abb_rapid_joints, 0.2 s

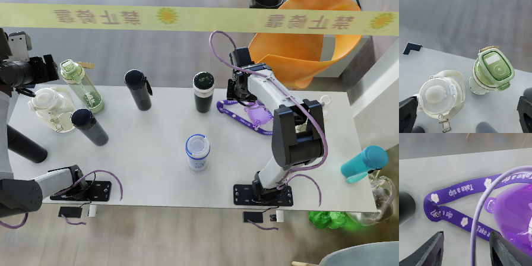R joints 16 92 64 -43 7 20, 345 -233 130, 35 -3 -94, -9 -100 0, 42. L joints 14 64 76 -58 0 0, 289 382 327, 67 16 -72, 24 -97 0, 89. Camera -177 -99 926, 42 1 -91, 3 -100 0
T_ROB_R: MoveAbsJ [16.1,92.1,64.2,-42.9,7.4,20.1], vmax, fine, tool0;
T_ROB_R: g_MoveTo 41.8;
T_ROB_L: MoveAbsJ [13.9,63.9,76.1,-58.4,0.1,-0.2], vmax, fine, tool0;
T_ROB_L: g_MoveTo 89.4;

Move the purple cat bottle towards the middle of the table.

T_ROB_R: MoveAbsJ [15.8,92.0,64.0,-42.2,8.1,20.6], vmax, fine, tool0;
T_ROB_R: g_MoveTo 37.0;
T_ROB_L: g_MoveTo 89.6;
